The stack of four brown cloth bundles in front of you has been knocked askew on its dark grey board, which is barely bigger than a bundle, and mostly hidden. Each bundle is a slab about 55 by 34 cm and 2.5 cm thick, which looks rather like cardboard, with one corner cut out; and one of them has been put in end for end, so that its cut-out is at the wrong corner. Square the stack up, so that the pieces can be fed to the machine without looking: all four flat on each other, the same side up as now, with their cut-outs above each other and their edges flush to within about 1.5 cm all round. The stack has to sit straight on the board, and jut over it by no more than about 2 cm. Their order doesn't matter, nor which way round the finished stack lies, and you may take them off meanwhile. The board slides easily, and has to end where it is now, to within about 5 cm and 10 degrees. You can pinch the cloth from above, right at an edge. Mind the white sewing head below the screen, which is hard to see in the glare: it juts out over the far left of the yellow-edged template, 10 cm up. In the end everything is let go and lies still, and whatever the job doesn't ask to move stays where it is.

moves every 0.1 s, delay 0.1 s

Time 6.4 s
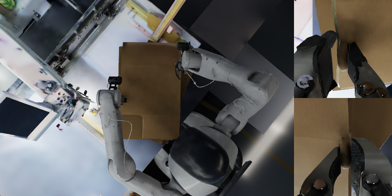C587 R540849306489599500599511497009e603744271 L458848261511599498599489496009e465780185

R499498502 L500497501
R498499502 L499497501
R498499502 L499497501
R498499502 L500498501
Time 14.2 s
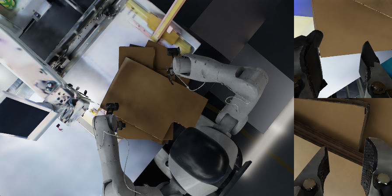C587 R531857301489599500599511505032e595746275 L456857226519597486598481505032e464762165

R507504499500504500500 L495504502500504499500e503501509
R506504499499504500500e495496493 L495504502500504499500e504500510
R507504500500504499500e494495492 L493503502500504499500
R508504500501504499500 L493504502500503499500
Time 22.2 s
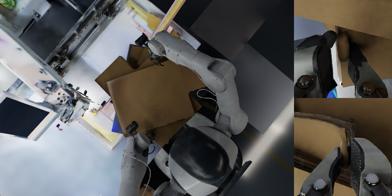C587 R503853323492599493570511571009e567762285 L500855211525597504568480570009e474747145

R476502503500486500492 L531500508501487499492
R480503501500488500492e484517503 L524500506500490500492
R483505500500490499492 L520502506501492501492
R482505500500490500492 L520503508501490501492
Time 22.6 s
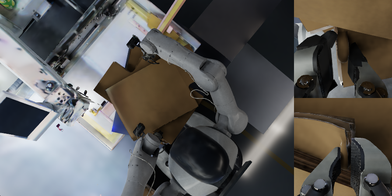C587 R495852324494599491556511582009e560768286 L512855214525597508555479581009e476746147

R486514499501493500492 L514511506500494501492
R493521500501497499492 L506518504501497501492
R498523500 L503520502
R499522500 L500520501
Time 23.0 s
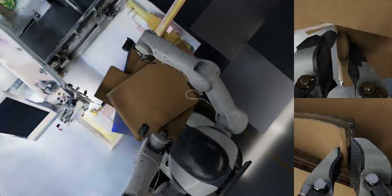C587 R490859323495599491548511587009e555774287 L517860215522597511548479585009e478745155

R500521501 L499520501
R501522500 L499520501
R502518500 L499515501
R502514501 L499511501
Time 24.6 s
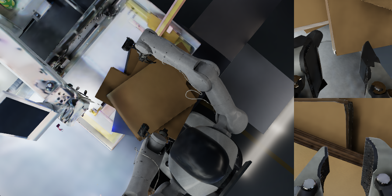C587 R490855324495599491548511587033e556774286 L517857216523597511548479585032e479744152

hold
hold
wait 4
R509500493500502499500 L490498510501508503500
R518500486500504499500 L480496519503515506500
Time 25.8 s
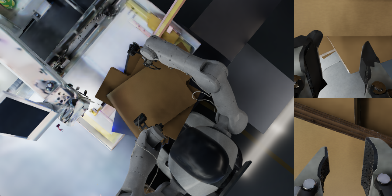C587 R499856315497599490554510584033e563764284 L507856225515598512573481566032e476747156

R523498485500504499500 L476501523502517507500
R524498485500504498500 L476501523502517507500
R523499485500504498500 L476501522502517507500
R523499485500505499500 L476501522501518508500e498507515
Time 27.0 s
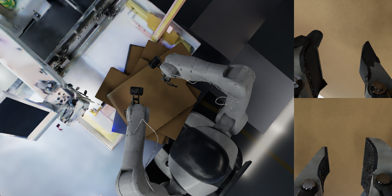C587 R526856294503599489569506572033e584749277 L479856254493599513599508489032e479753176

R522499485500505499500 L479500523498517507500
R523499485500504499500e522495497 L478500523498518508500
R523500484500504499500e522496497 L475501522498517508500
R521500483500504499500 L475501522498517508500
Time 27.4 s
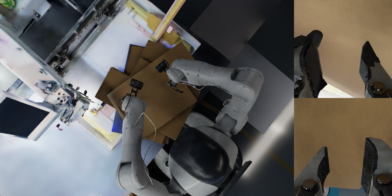C587 R535856287505599489574504567033e592746274 L469856263486598514591518463032e478759183

R521499484500504498500 L476500523497517508500
R522499484501504499500 L476500523497517508500e498520517
R520500486501504499500 L477500521497515507500e496521514
R517500488500504499500 L483501517497512505500
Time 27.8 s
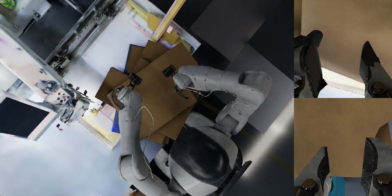C587 R544856280506599489578502563033e599744271 L459855272478597514576526440032e479765189

R513500491500503500500e515500498 L487500515498510505500
R507499495e511501501 L492500509499506503500
R505500496500501500500 L493501506499505503500
R506501496 L492500507498506503500
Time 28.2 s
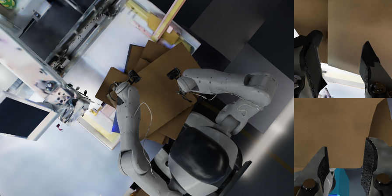C587 R548855276507599489580501560033e603743269 L455855277475596515566528430032e479770193

R507501496500502500500 L493500507498505502500
R506500497 L493500506499504502500e496510503
R505500497 L494501505499503502500e495510502
R504501497500501500500 L496501505499503501500
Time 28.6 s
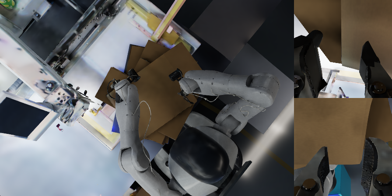C587 R551856274507599489581501559033e605743268 L452855279473595515559528425032e479773195

R504501498 L495500505499504502500
R504501498500501499500 L496499505500504502500
R503500499 L497500503
hold
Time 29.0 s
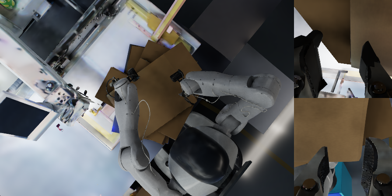C587 R553856273508599488581500558033e606743268 L450855281472595516555529422032e479775196

hold
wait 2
R500510502 L499508500
R500520502 L500517499
R502518499 L501517499
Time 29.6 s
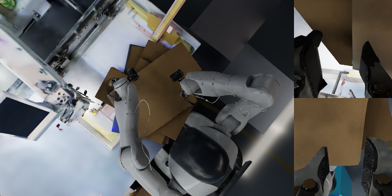C587 R552859274508599490581500558033e605744269 L450858282471594516555530422032e478776197

R502512498 L501512499
R500509499 L500508500
R500508499 L500507500e495508500
R500505499500500500468 L500506499499499500467e495508500
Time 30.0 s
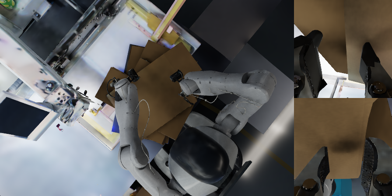C587 R553863274508599489581500558033e602745272 L450861281471594515554529421033e478778197

R501503499500500500468 L500505499500499499467
R502502500500500500481 L500503500500500500480
R500500499499499501490 L500501500500500500492
R500500499499499501490 L500500500500500500492
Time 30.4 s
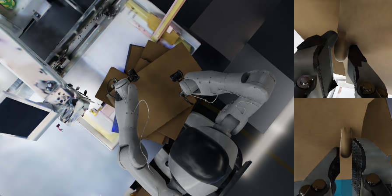C587 R553863274508599489582500558011e602745272 L450863281471595515555529422009e477779197

R500500499500500500490 L500500500500500500492
R500488499 L500488499
R500476499 L501476499
R499465499 L500463499
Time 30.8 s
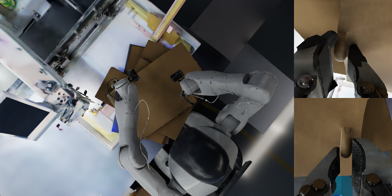C587 R553860274509599489582499558011e604744270 L450860281472595515555529422009e477778197

R498460500 L500458499
R496475503e516499490 L498470501
R496492503e507501500 L498487502e497499497
R497499500 L499497500e496503498
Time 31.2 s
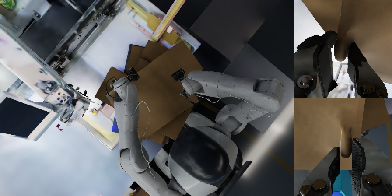C587 R554849274509599489582499558011e611742264 L450849281471595515555529421009e478773195

R498499500
R498499500 L500498501
R498499500 L500498501
R498499500 L500498501
L500498501
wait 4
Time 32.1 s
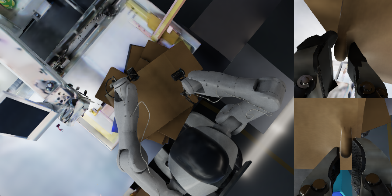C587 R553849274508599489582500558011e610743265 L450848281471595515555529422009e477773194

hold
R497499514500493500490 L498500490500493500492
R494499529500486500490 L495500479500486500492
R494501525499489500490 L496500481500488499492
R493502524499489500490 L498500481500489499492
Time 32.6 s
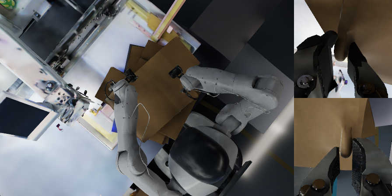C587 R552848281509599491573500568011e609743267 L449848276469594511564529429009e476771192

R491501531499486500490 L499501477500485500492
R493501523499490499490 L500501482499489500492
R492502522499490499490 L503500480500489499492
R487501529500485500490 L504501474500485499492
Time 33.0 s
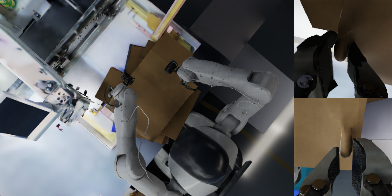C587 R548848293511599492557500582012e603745273 L448848267468595505578529444009e475768188

R489501521500489500490 L503500480500489500492
R488501520499489500490 L506500479499488500492
R483501526499484500490 L509501472499484499492
R487502517500490500490 L505500482500490500492
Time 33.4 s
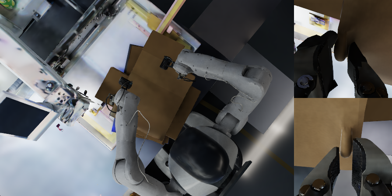C587 R543847302512599495541500591012e599748277 L450848258468595498587529460009e474764184

R486502514500490499490 L507500480500489500492
R480500521500484499490 L513500471500483500492
R485502513500490500490 L508499480500490500492e507486492
R485503510500490500490 L509499481500491500492e509485493
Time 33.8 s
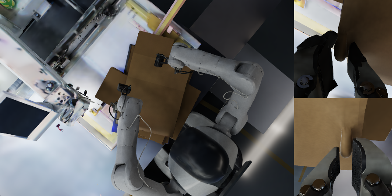C587 R537847310513599497523500597011e591751282 L454848248469595492593529478009e474759179

R478501514500484500490 L514500473500485501492
R483501509499489499490 L510500480500489500492
R482502506499489499490 L511499481500490500492
R476502509500485500490 L517499475500485500492
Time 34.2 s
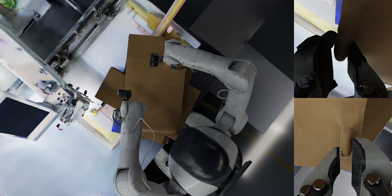C587 R529847316513599499504500600011e585753284 L460848239471595487596529496009e477755176

R482503506500489499490e478503497 L513499481500489500492e509488494
R481503504500489499490e477503496 L514499482500489500492e511488494
R474501505500485500490 L519499477500485501492
R480502503500489500490 L514499483500489501492
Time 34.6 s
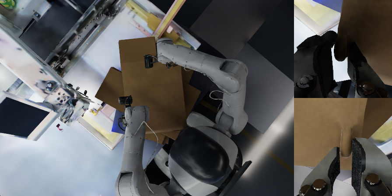C587 R521847318513599502487500599011e578755284 L467848231474595481595528513009e479751173

R484504501500491499490 L511500488500492500492
R482505501500490499490 L514503487500490500492
R485513500500492499490e482507498 L510511490500492501492
R492521499500496499490e486507499 L505517495501496500492
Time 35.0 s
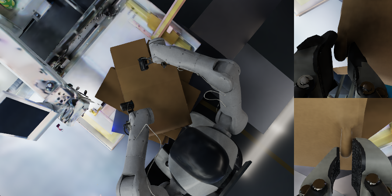C587 R514847320512599504472500596011e572758284 L473849225477595477592529526009e480749171

R498524499 L502520498
R500523498 L499520499e498506508
R501522497 L499521499e498507510
R502523497 L499520499
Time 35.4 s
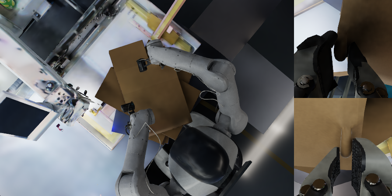C587 R512856320513599505470499595011e568761285 L474857225478595478591528529009e478752173

R502519497 L499516499
R502515497 L499512500
R502510497499500499523 L498507500499500501525
R502506497499500499523 L498504500499500501525
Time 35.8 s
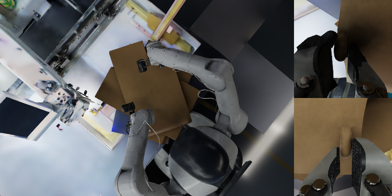C587 R512860320513599504469500595016e567763286 L474862225477595477591529529014e478753176

R502504498500500500517 L499502499500500500518
R501503499 L499502497
R502502500 L499502497
R501502501 L499502498
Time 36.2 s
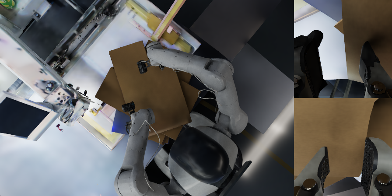C587 R512861319513599504469500595032e567763286 L474862225477595478591529529032e478754176

R501502501 L499502498
R501487501 L499487498
R501473500 L499472499
R499478502 L499479502
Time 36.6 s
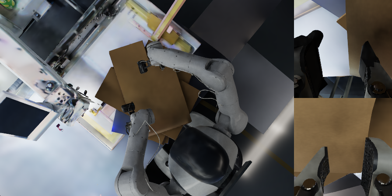C587 R513858319514599503470501595032e568762286 L474859224478595477591529528032e478753175

R497492501 L500493502
hold
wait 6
R506500496500503499500 L496500504501508499500
R511501493500506499500 L492501508503516499500
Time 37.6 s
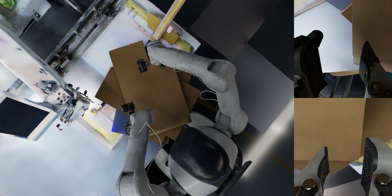C587 R513855319513599504471500596032e570760284 L473855225477595479593528524032e479751172

R514501492501506500500 L491501508504518499500
R514501492501506500500 L492501507503518499500
R514500491501506500500 L491501507503518500500
R514500492501506500500 L490501507503518500500
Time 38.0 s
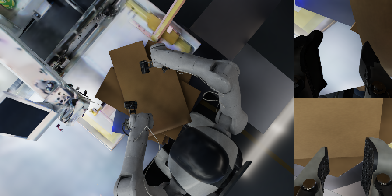C587 R517855315514599504479499598032e572757283 L470856229474596490596526502032e477751169

R514500492500507500500 L490501507502518500500e489505490
R514500492500507500500 L491501507502518501500e488506491
R514500492501506500500 L494503507501518500500
R514500491501506500500 L493502508501518500500
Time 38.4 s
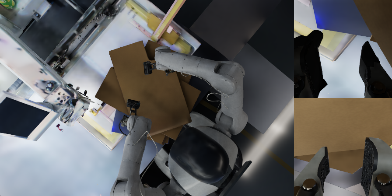C587 R523855311514599504489498599032e576754281 L466856233472596502592528472032e473752165

R514499491501506500500 L491501507501518501500
R514499491501507500500 L491502506501518501500
R514500491501507500500 L491502507501518501500
R514500492501506500500e514496500 L491501507501518501500e489508491
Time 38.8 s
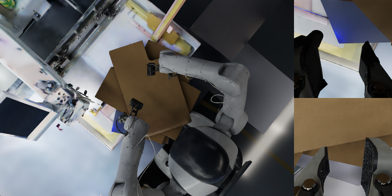C587 R528855308515599504498496600032e580752280 L463856236472595511582530451032e472752163

R514500492500506500500e515496500 L491502506500518501500e487510491
R513499490500506501500 L493502507500518500500
R513499491501506500500 L492501508500518500500
R514500491501506500500 L491501508500518500500
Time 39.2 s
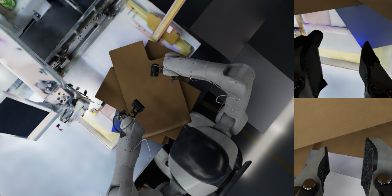C587 R534855304515599503508495600032e585749278 L459856239475595520562531428032e467756159

R514500492501507500500 L490502507499518500500
R514500491501507500500 L490502507499518500500
R513500491501506500500 L490502508499517500500
R514500491500506500500 L492501508500518500500e486517494
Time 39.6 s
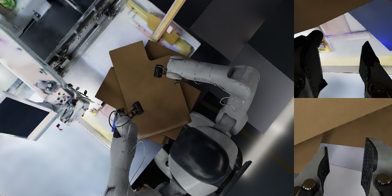C587 R539855300516599503517494598032e589747276 L455856242481595524539530413032e464759157

R514500492501506501500 L492501508500518499500e485518494
R513500492501507501500 L492502508500517498500
R514500491501507500500 L491501508500518499500
R514500491501506500500 L492502508499518499500
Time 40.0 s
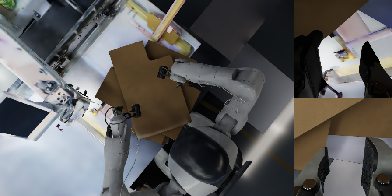C587 R543855297516599503525493596032e592746274 L452856245488595528517530406032e459765155

R513500491501506500500e514499499 L492502508500518498500e496508505
R513500491501506500500e514499499 L492502508500518498500e500503507
R513500490500506500500 L489501506499517499500
R513499491500506500500 L490502508500517498500
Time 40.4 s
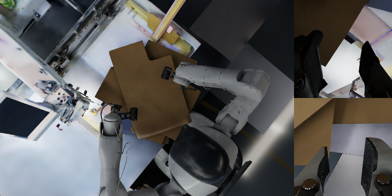C587 R549855292517599503535491593032e597745272 L449855249500595530487530405032e457768157

R513500492501506500500 L490503507501517498500
R512500492501506500500 L491503505500515499500e506495515
R509500494501504500500 L493503503500510499500e507493513
R506502497501503501500 L493504501500507500500
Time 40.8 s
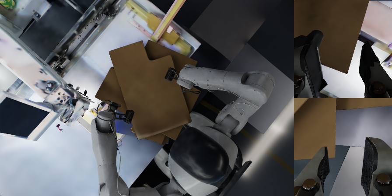C587 R553855289517598503541490591032e600744271 L447856252509595531469532411032e458769161

R505505497 L494506501500506500500
R505505497500502500500 L496507501500506500500
R505505497 L496507501500505500500
R505505497500502500500 L496507501500505499500
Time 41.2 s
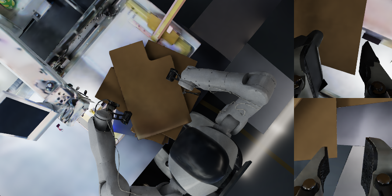C587 R555857288517599503544490589032e602744270 L445857253513594531460534415032e459769163

R505506496500503500500 L497507502500506499500
R503504498 L497506501499503500500
R502502499 L499504499
L500503499
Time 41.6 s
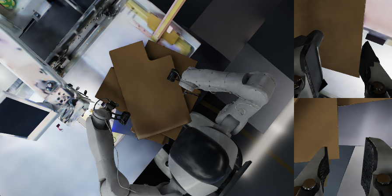C587 R556858287517599503546490588032e602744270 L444858254515594531456534417032e458771165

L500502499
L499502499
L499502499
L500502499
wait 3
R500515499 L500514498
R499530498 L500527497
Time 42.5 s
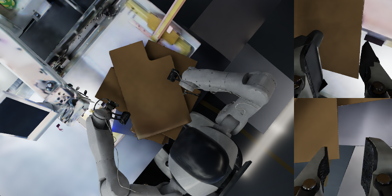C587 R556859288516599503546489588032e601744271 L444860254515594530456534417032e458771166

R502524496 L500522497
R502513497 L500512499
R500508500 L499507501
R500508500 L500507500
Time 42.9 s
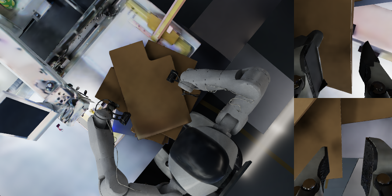C587 R556867287517599503547490588032e597746275 L444867253515594530456533417032e457774166

R500507500 L500506500
R501504499500500500468 L500503500501500500468
R500503499500500500468 L499501500501500500468
R502502503501500499481 L498500499500500500482
